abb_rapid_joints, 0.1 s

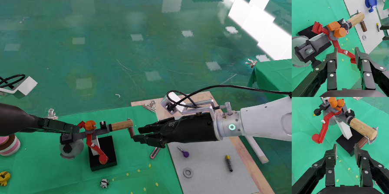R joints 115 -41 -141 63 15 -46 -9, 489 -121 264, 35 73 -58, 75 -59 -29, 34. L joints -109 61 106 -27 28 74 -53, 522 74 290, 16 -69 -71, -40 -70 59, 33. Camera 220 -48 763, 63 -19 -75, -20 -98 7
T_ROB_R: MoveAbsJ [115.3,-40.8,-140.6,63.3,15.2,-46.1,-9.3], vmax, fine, tool0;
T_ROB_R: g_MoveTo 34.0;
T_ROB_L: MoveAbsJ [-109.3,61.0,106.1,-26.9,28.0,73.6,-53.3], vmax, fine, tool0;
T_ROB_L: g_MoveTo 32.7;

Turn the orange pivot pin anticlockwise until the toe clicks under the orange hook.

T_ROB_R: g_MoveTo 33.6;
T_ROB_L: MoveAbsJ [-111.4,65.0,107.0,-24.0,30.9,75.0,-47.7], vmax, fine, tool0;
T_ROB_L: g_MoveTo 34.0;
